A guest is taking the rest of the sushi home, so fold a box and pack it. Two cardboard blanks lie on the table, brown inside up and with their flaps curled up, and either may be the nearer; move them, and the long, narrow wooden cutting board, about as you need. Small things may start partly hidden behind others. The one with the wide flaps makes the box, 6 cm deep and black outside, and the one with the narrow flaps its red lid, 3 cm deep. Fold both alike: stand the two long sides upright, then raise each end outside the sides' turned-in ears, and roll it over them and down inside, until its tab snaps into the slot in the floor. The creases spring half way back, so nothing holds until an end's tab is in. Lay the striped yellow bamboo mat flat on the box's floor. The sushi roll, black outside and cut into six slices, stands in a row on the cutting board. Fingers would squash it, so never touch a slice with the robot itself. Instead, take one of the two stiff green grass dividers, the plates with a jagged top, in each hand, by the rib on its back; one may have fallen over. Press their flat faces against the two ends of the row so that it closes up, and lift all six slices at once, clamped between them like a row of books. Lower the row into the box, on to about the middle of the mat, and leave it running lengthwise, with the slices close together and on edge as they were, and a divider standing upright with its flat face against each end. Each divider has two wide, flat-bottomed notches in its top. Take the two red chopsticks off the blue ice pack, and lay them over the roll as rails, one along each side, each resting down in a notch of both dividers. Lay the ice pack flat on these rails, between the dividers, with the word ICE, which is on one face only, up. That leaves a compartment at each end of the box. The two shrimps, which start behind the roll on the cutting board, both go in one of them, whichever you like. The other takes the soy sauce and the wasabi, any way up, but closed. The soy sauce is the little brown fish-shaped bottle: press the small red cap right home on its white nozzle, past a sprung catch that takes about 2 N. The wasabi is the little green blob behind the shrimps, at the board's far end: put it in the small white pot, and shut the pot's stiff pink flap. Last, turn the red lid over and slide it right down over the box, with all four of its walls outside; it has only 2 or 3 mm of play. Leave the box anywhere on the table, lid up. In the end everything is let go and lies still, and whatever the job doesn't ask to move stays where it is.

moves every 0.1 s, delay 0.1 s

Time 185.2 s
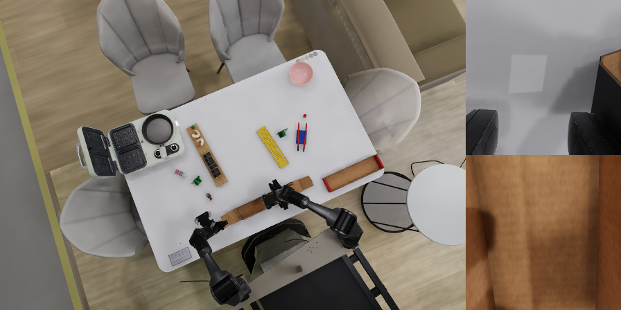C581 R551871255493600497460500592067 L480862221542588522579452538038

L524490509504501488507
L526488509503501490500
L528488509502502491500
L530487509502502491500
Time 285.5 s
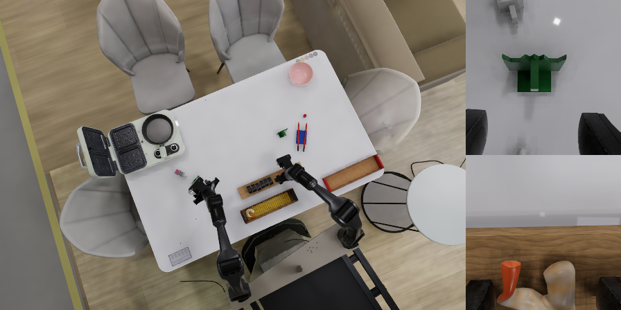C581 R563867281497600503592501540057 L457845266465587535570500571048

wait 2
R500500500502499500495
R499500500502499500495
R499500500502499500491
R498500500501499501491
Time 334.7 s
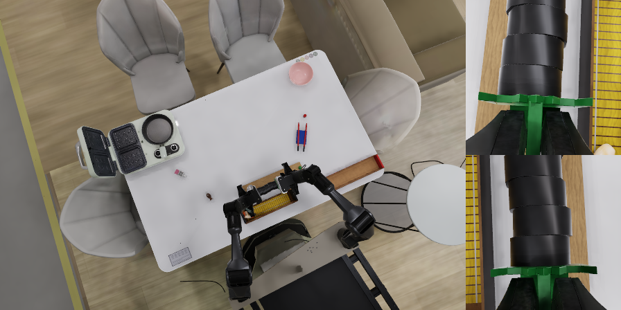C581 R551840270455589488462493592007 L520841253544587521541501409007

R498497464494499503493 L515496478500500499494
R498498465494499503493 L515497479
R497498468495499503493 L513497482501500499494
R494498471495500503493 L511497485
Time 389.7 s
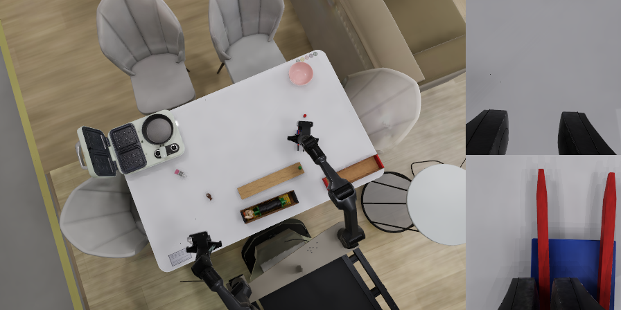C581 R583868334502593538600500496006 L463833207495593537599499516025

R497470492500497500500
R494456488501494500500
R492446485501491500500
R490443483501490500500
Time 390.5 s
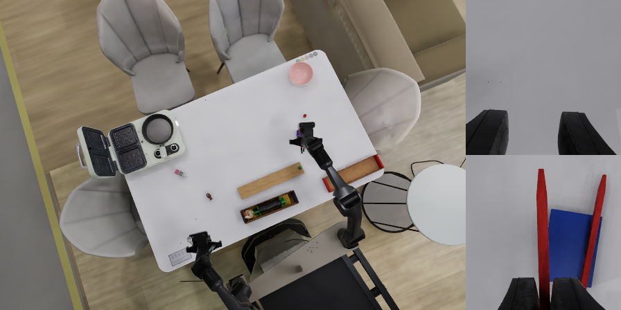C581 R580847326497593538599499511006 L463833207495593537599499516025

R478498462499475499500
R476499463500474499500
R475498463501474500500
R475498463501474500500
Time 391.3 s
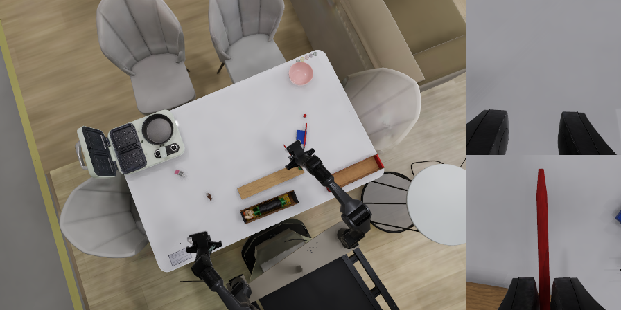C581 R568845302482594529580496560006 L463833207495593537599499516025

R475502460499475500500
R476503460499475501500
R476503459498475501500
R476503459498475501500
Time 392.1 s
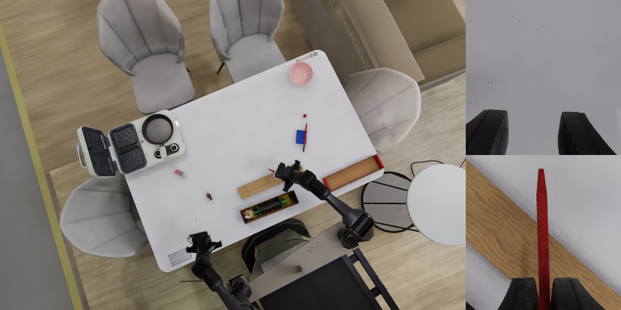C581 R554844279471594517536495593006 L463833207495593537599499516025

R480506454496475499500
R480507454496475498500
R481507453495475498500
R481507452495475498500
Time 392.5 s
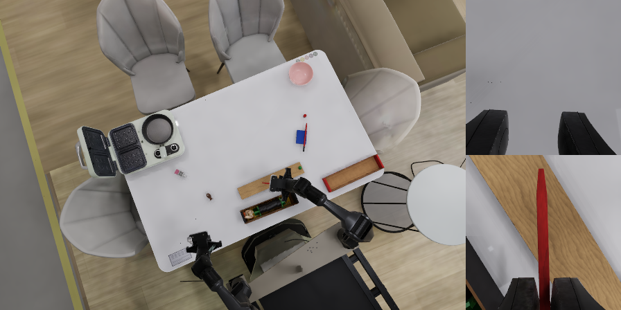C581 R548844267469595508509494599006 L463833207495593537599499516025

R481509455495476498500
R483511460495479498500
R485512465495483498500
R490511475495489498500
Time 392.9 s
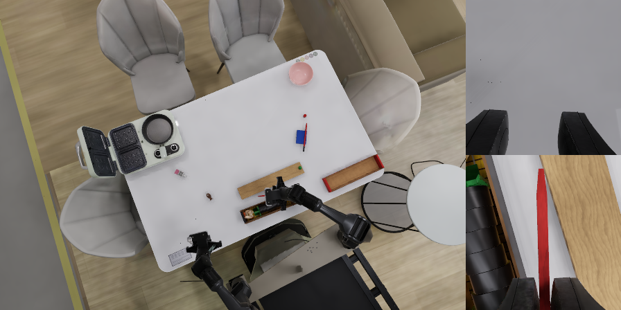C581 R543844256469595500484494599006 L463833207495593537599499516025

R492512478495491498500
R492512479495492498500
R492512478495492498500
R493512479495492498500
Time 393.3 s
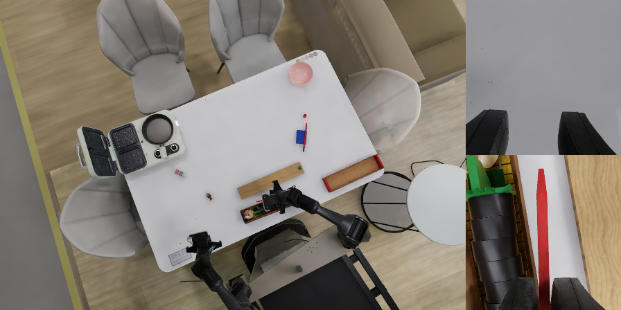C581 R540846252470595498475494597006 L463833207495593537599499516025

R494511480495493499500
R494511481495494499500
R494511482495494499500
R494512481495494498500
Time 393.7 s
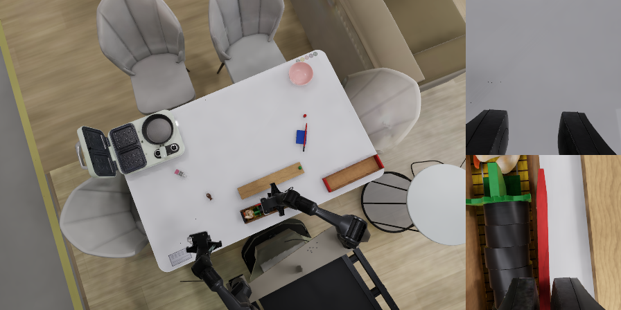C581 R539847249471596496468494595006 L463833207495593537599499516025

R495511484495495498500
R496509486495497498500
R497508489495498499500
R498507489495499499500
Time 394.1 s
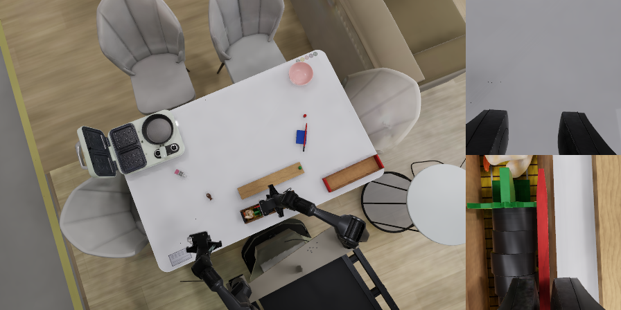C581 R538848247471596495465495593006 L463833207495593537599499516025

R498508489494499499500
R498508489494499499500
R499508489495499499500
R499508490495499498500
R499508490495499498500
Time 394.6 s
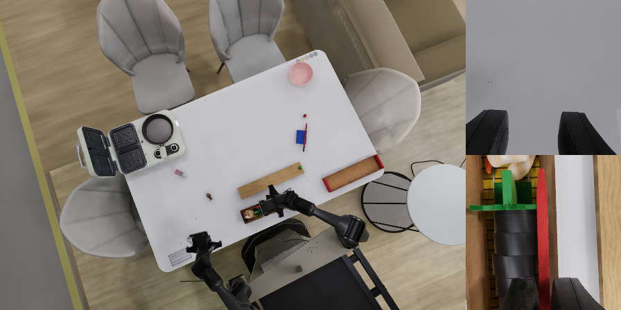C581 R538847247471596494464495593006 L463833207495593537599499516025

R499508490495499498500
R499508490495499498500
R499507490495499498500
R499507490495500498500
R500507490495499498500
R500508490495499498500
R500508490495499498500
R500508490495500498500
R500508490495499498500
R500508490495499498500
R500508490495500498500
R500508490495500498500
R500508490495499498500
R500508490495499498500
R500508490495500498500
R500508490495499498500
R500508490495500498500
R500508490495499498500
R500508490495499498500
R500508490495499498500
R500508490495500498500
R500508490495499498500
R500507491496499498500
R500506491496499499500
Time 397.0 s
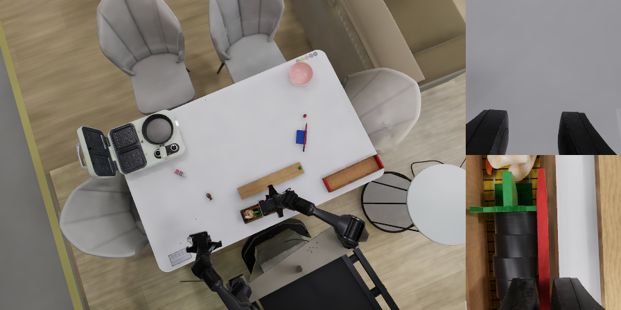C581 R537848246471596493464496593006 L463833207495593537599499516025

R500505491496500499500
R500505491496500499500
R500505492496500499500
R500505492496500499500
R500505492496500499500
R500505492496499499500
R501506492496499499500
R501505493497499498500
R502505494498500498500
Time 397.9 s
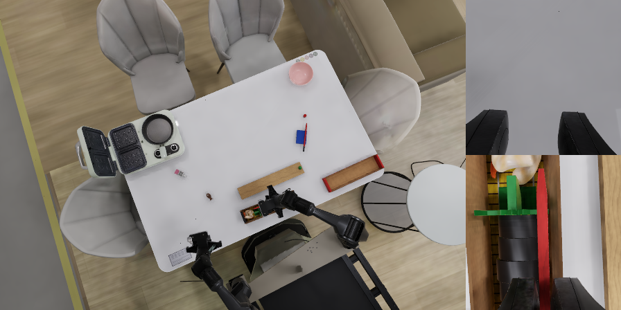C581 R537848246471595492464497593006 L463833207495593537599499516025

R502505494498500498500
R501505495
R501505495
R501505495
R501505495
R501505496
R502505496
R502504496
R501503496
R501503496
R502503496
R502504496
R502504497
R502503497
R502503497
R502504497
R502503497
R502507496
R502511496
R502513496
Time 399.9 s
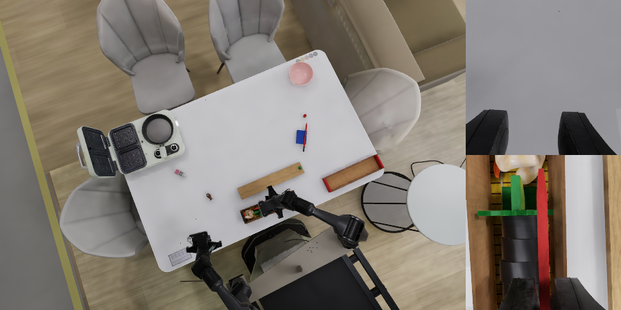C581 R537849245472596491464498593006 L463833207495593537599499516025

R501514497
R500513498
R499513498
R499510498
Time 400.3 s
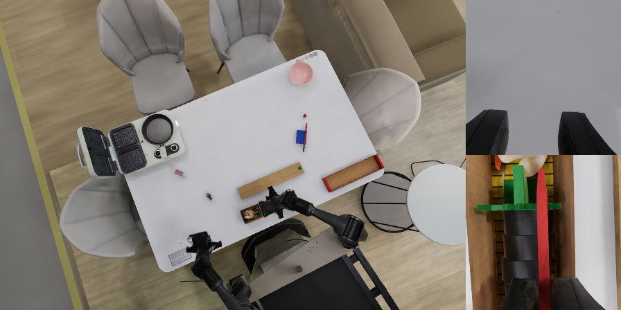C581 R538852245473596491464499593006 L463833207495593537599499516025

R499507498
R499504498
R499503498
R499504498499500500514
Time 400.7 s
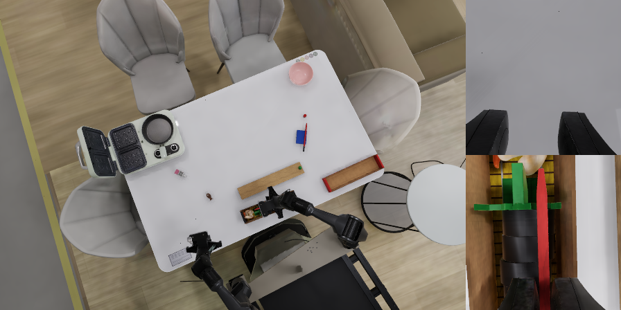C581 R538854244473596491464499593006 L463833207495593537599499516025

R499504498499500501510
R499503498
R499503498
R499503499
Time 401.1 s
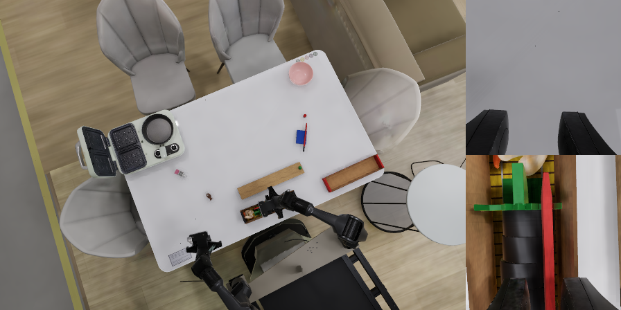C581 R538854244473596491464499593016 L463833207495593537599499516025

R499502499
R499503499
R499503499
R499495499
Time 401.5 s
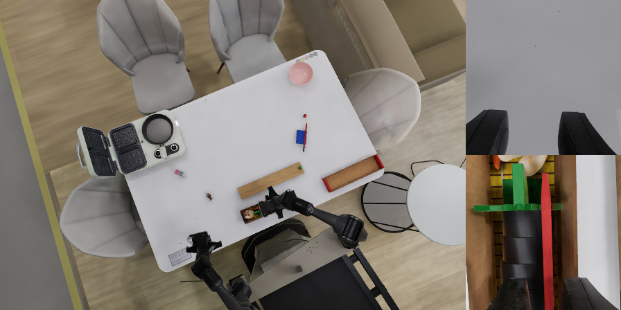C581 R538854244473596491464498593016 L463833207495593537599499516025

R499488498
R507483510499507500500
R515479522499514500500
R515482522499514501500
R517488527500518501500
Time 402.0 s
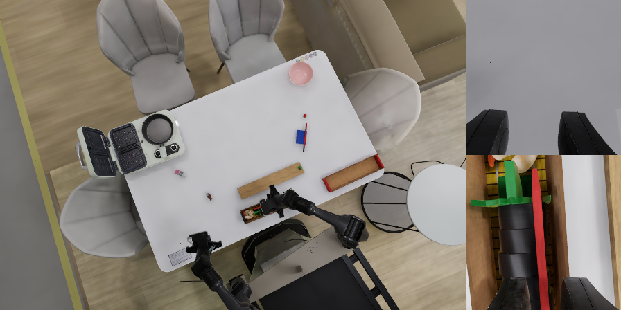C581 R540850247472596492470499596016 L463833207495593537599499516025

R518493529500520501500
R521497532500523501500
R522499535500525501500
R521500537500526501500
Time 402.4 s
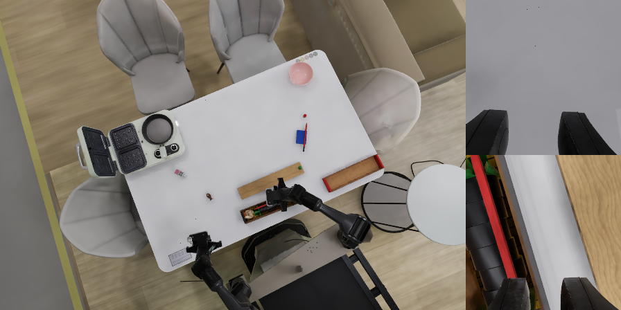C581 R546847256471596498491499600016 L463833207495593537599499516025

R521500537501526502500
R521499537501526502500
R521499537501525502500
R521499537501525502500
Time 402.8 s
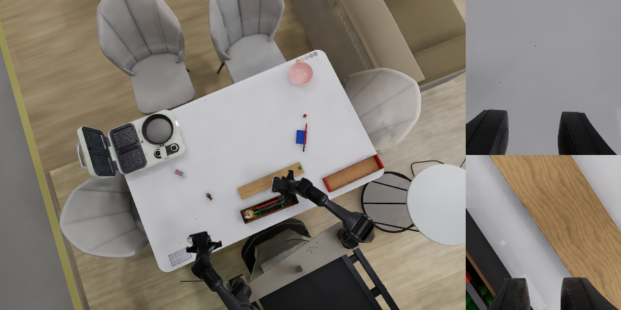C581 R552848266471596505516500599016 L463833207495593537599499516025

R521499537502525502500
R522499537502526502500
R522498538502526501500
R522498538503525501500
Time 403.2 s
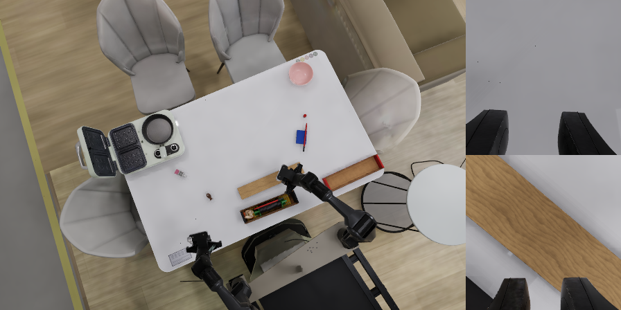C581 R559848276473595513542500591016 L463833207495593537599499516025

R521498539503525501500
R521499540503525502500
R521499542503525502500
R522499542503525501500
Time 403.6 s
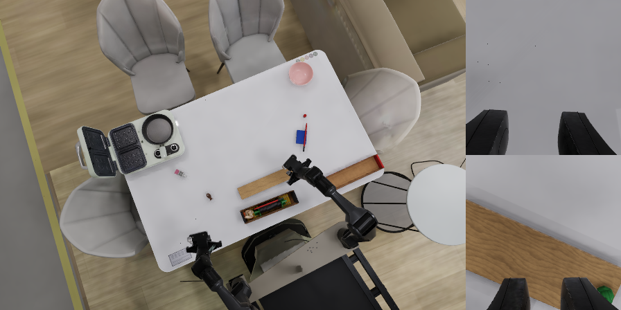C581 R567847288478595521568500573016 L463833207495593537599499516025

R522498542503525501500
R523498541503525501500
R524499539503525500500
R525499538503525500500
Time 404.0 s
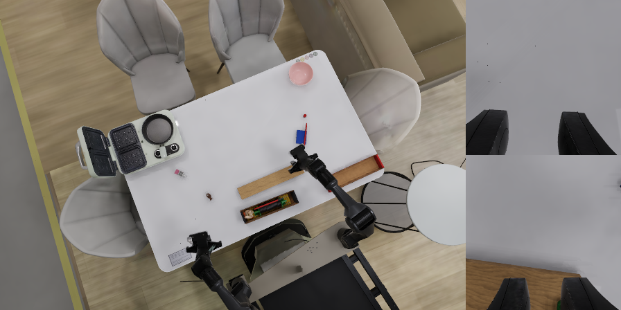C581 R573848299484595527586500552016 L463833207495593537599499516025

R525498538502525500500
R526497538502525500500
R527497539503525500500
R526500536503523499507
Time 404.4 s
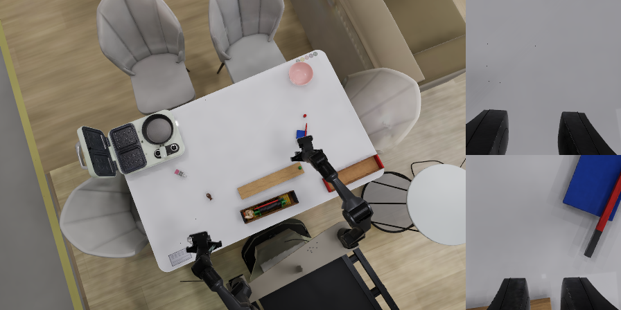C581 R579848309490595530596501529016 L463833207495593537599499516025

R524502533503520499507
R521502528503517499500
R519501524503514499512
R516499520503511499511
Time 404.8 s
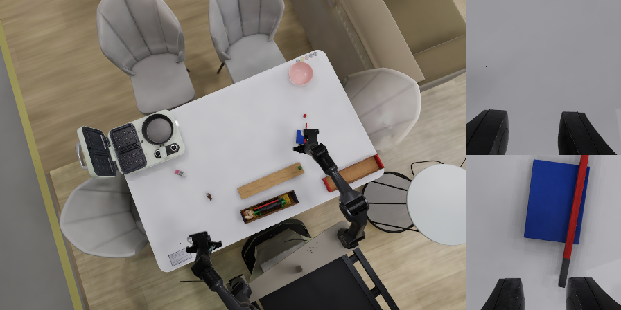C581 R585851318498595531600501504025 L463833207495593537599499516025

R515497517503509498506
R514496515504507498500
R513496514504506498500
R513495514504506498500
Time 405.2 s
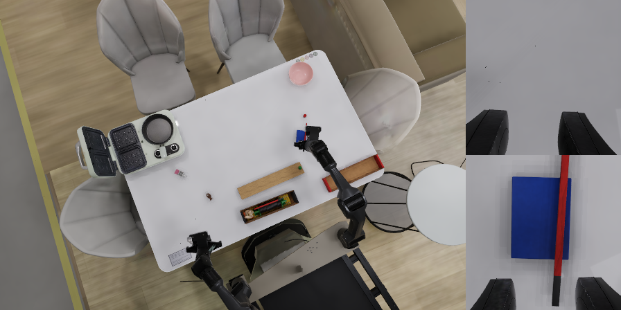C581 R587853322501595531600501495033 L463833207495593537599499516025

R513495515504506498500
R513494514504506498500
R512493511504504498500
R510491509504502498500
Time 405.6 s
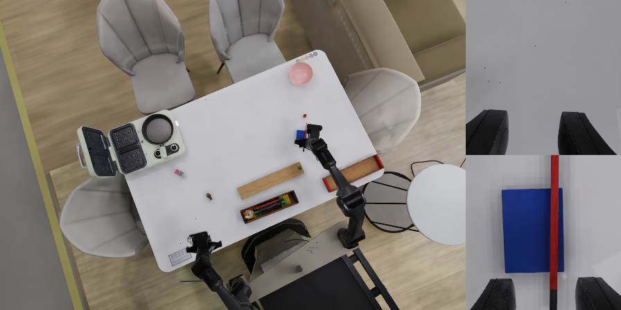C581 R589855324503595531599501489033 L463833207495593537599499516025

R509491507503501498500
R508490507504501498500
R509490507504501498500
R509491506504501498500
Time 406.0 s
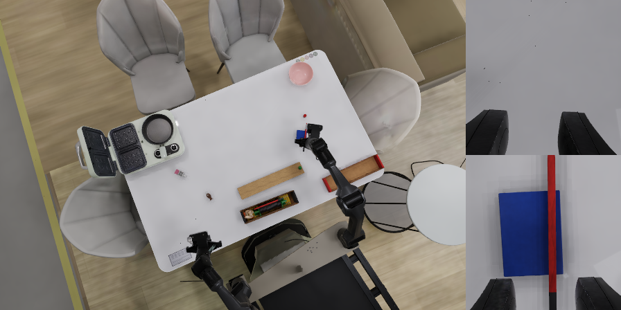C581 R589855325503595531599501488033 L463833207495593537599499516025

R508491506504500498500
R509491507503500498500
R509491507504500498500
R508490506504501498500
R508491506504500498500
R508491506503500498500
R508490506504500498500
R508490506504500498500
R508490506504500498500
R508491506504500498500
R508491506504500498500
R508490506504500498500
R508491506504500498500
R508491506504500498500
R508491506504500498500
R508491506504500498500
R508491506504500498500
R507491505503500499500
R504492504
R501494503
